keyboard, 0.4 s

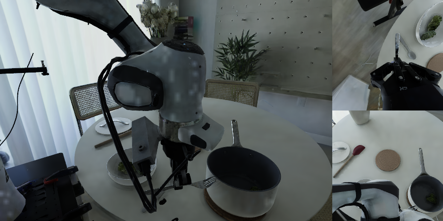R 25 363 382, -1 99 14, -16 -14 98, 8. Camera 487, -1 39 92, 100 1 0

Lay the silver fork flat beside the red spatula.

> a4 r9 w104 k1 q5 l1 x8
